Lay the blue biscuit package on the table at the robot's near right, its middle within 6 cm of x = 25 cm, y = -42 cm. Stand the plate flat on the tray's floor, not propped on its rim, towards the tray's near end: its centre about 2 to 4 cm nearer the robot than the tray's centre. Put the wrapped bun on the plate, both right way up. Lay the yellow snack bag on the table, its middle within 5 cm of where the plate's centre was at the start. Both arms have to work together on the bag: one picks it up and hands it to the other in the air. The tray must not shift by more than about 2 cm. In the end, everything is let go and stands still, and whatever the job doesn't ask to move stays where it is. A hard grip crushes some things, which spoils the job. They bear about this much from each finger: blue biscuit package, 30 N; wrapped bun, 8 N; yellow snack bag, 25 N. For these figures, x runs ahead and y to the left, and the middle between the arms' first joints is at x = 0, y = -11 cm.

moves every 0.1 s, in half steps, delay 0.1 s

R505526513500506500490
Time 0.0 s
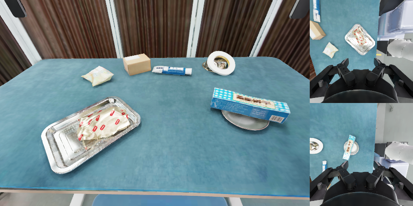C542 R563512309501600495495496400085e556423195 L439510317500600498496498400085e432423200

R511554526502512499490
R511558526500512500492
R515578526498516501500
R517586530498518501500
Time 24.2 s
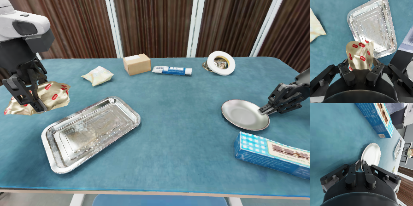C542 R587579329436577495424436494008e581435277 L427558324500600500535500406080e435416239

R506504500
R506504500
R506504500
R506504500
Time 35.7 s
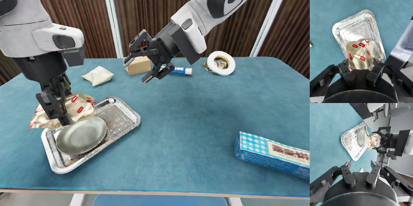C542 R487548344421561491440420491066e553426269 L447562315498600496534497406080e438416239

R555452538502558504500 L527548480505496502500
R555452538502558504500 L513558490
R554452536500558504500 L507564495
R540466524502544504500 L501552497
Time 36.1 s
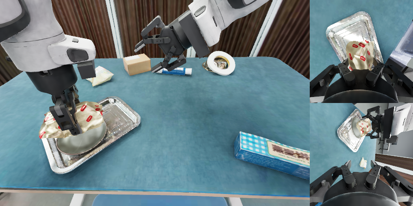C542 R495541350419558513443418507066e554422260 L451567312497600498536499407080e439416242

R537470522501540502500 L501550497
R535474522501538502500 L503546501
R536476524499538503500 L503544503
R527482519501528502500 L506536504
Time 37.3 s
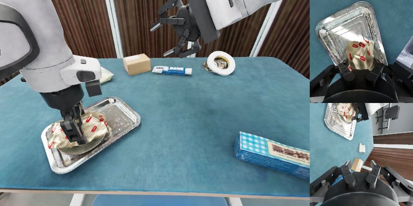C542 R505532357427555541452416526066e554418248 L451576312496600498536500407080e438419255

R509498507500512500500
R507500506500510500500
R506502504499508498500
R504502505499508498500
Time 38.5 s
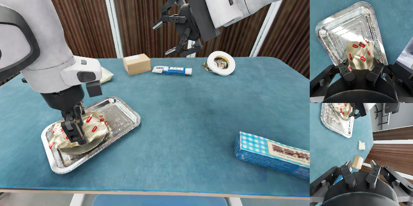C542 R507531358429554545455416530066e554418247 L451577312497600499536500407080e438419256

hold
hold
L502500499500502500505
L501500497500502500505
hold
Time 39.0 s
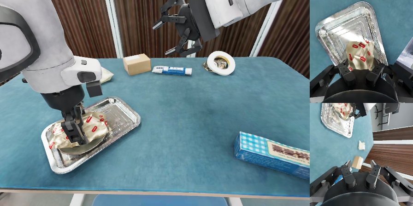C542 R506531358429554545454416530066e554418247 L451577312497600499536500407083e438419256

hold
hold
hold
hold
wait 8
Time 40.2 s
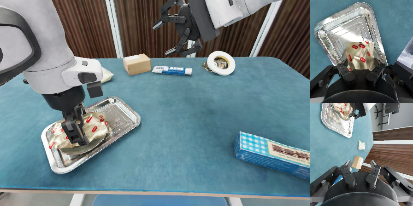C542 R506531358429554545454416529066e554418247 L451577312497600499535500406085e437419257

hold
hold
hold
hold
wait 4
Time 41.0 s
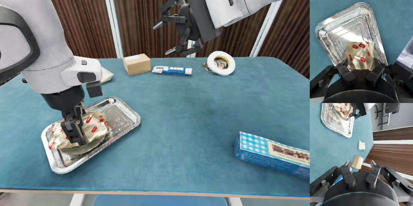C542 R507531358430554545454416530066e554418247 L451577312497600499535500406085e438419256

hold
L500488500
L500474500
L501462502
L503454501
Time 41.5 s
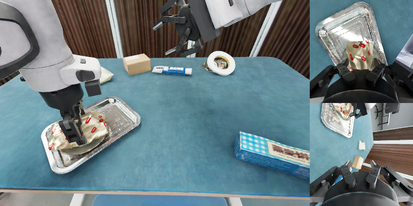C542 R507531358430554545454416530066e554418247 L451575312496600498535499406085e438418253

L503436501
L502422499
L497414523500506500500
L494412548497514499500
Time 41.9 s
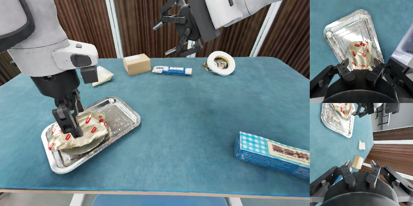C542 R507531358430554545454416530066e554418247 L451567312496600497535499406085e439416243

L490432576493520499500
L491456593490524498500
L490480597488526498500
L484502604483532501500
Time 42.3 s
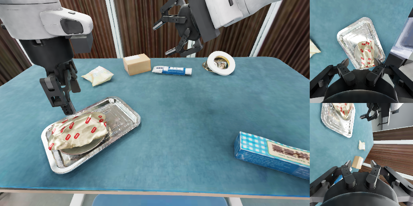C542 R507531358429554545454416530066e554418247 L449555321495600497525498403085e439416236

L482518609479538502500
L487528590483530501500
L487534594481532501500
L486536597481534501500
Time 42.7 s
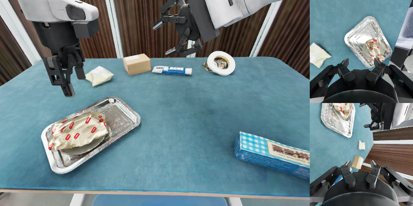C542 R507531358429554545454416530066e554418247 L447553332492599492508493401085e438417246

L487532590483530501500
L487532599483532501500
L485534606481536501500
L487534594483532501500
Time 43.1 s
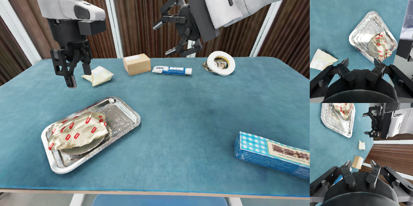C542 R507531358429554545454416530066e554418247 L445554343489599487491486401085e436419259

L486536601483534501500
L485538606483536501500
L488536596483530501500
L486538601483532501500
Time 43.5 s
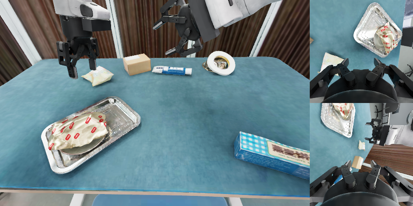C542 R507531358429554545454416530066e554418247 L443555354485597482474479406085e435424270

L486540607483536501500
L488538596485532500500
L488540602483532501500
L487542605483536501500
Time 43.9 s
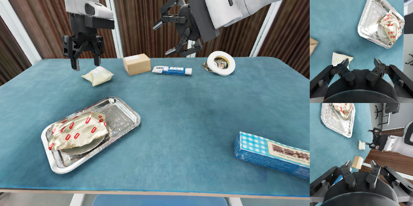C542 R507531358429554545454416530066e554418247 L441556366480596479459472413085e434430281

L490540595486532502500
L491542599486532502500
L493542594486530502500
L492542590486528502500
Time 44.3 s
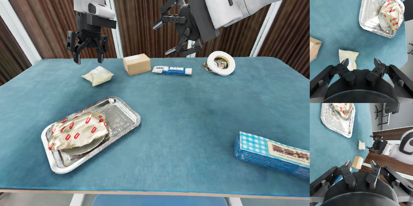C542 R506531358429554545454416530066e554418247 L439556377475594476445466423085e434437290

L495542576487522501500
L493542568489518500500
L494540559491516499500
L494538552493514499500
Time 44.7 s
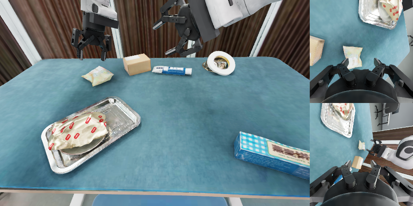C542 R506531358429554545454416530066e554418247 L438558386472593475437462432085e435444296

L493536546494512500500
L493536542494510500500
L494536539494510500500
L496536538494510500500
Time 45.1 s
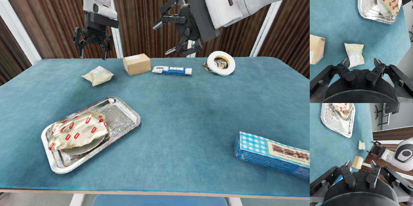C542 R506531358429554545454416530066e554418247 L437558390470592474433461437085e435448300

L496536536494510500500
L495536530496506500500
L495536526
L495536519
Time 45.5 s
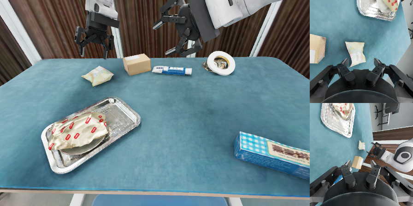C542 R506531358429554545454416530066e554418247 L437558393469591474431460440085e436451302

L496534517
L497532514
L497532514
L498530512
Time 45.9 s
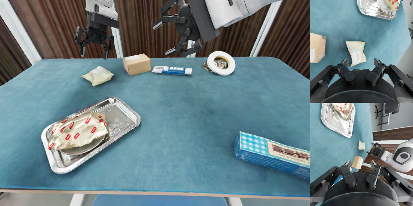C542 R506531358429554545454416530066e554418247 L437559394469591474431460440085e436452303

L499524509
L500514504
L501502502
L500494500
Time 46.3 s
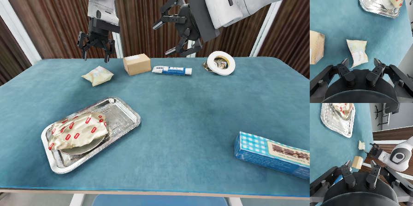C542 R506531358429554545454416530066e554418247 L437563395469591473431459441085e436455305

L502492499
L501494497
L500496496
L500498496
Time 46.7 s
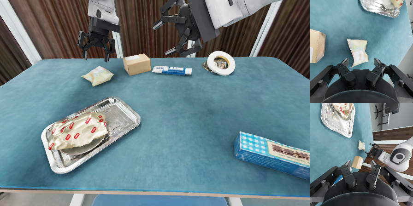C542 R506531358429554545454416530066e554418247 L437563396469591473430459441085e436456305

L500498494
L500498496
L500498496
L500498496
L500498496
L500498496
L500498496
L500498496
L500498496
L500498496
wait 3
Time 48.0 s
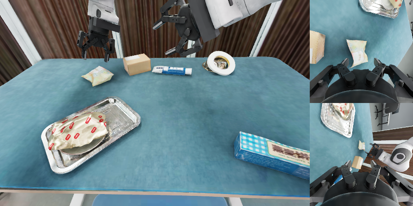C542 R506531358429554545454416530066e554418247 L437562395469591473430459441085e436455305

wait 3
L500522504
L499540507
L498556510502498499478
L495568515502498499478
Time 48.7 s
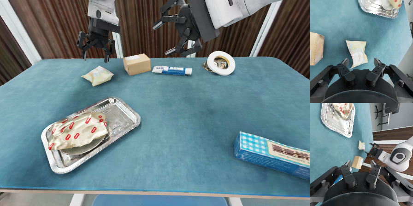C542 R506531358429554545454416530066e554418247 L437564394469591472430458442083e436455305

L494560518503498501481
L491552515504498500490
L489542515
L485540511
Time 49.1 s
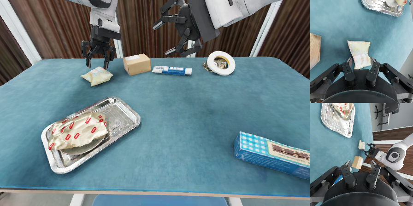C542 R506531358429554545454416530066e554418247 L437570394470591472430459442063e435458306

L481540506
L483536505
L484534504
L484534504
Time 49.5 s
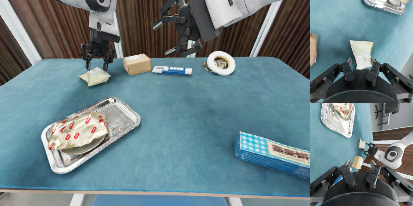C542 R506531358429554545454416530066e554418247 L435572393470591472429459442063e435458306

L487530505
L485530506
L485530506503496503500
L485528506503496503500
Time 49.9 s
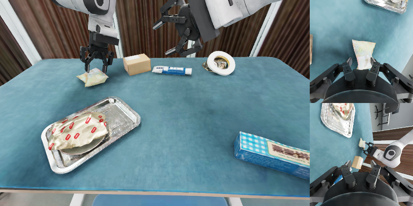C542 R506531358429554545454416530066e554418247 L434574392470591472429459442063e434458306

L489526509503496503500
L492522512505496502500
L495520513505496502500
L495520513505498502500
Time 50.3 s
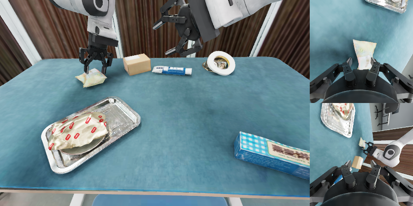C542 R506531358429554545454416530066e554418247 L433575391470591472430459442063e434458306

L495518513505498502500
L494518511
L498514510
L499512507
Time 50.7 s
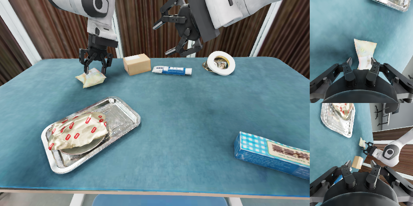C542 R506531358429554545454416530066e554418247 L432576392469591473430459441063e434458306

L502508506
L502506506
L502506506
L502506506500500500495
L502506506500500500495
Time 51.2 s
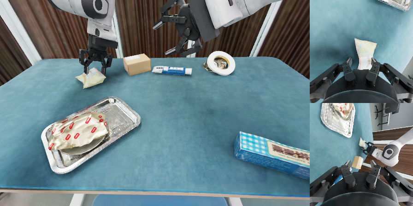C542 R506531358429554545454416530066e554418247 L432577392469591473431459441062e434459307

L502506506
L504506505
L504506505
L504506505
L504506505
L504506505
L504506505
L504506505
L504506505
L504506505
L504506505
L504506505
L504506505
L504506505
L504506505
L504506505
L504506505500500500506
L504506505500500500506
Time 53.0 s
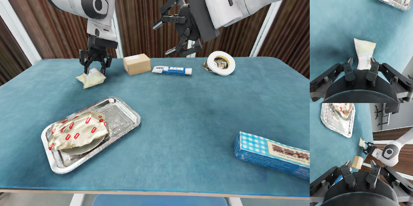C542 R506531358429554545454416530066e554418247 L432577392469591473431459441059e434459307

L504506505
L503502503
L503500503
L502500504
L503500503
L503500503
L502500504
L503500503
L503500503500500500493
L502500504500500500493
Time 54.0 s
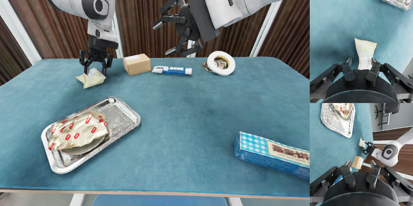C542 R506531358429554545454416530066e554418247 L432577393469591474431459441063e434459307

L503502503500500500495
hold
L503502501
L503502501
L503502501
L503502501
L503502501
L503502501
L503502501
L503502501
L503502501
L503502501
L503502501
L503502501
L503502501
L503502501
L503476501
L503448501
L504426498493484499500
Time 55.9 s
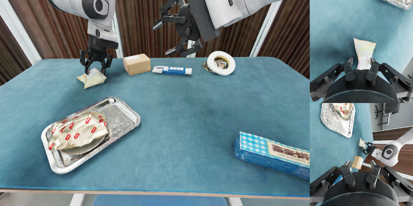C542 R506531358429554545454416530066e554418247 L432577393469591474431459441057e434459307

L503406492488470498500
L509394485481458497500
L514392481479452496500
L527404476478450494500
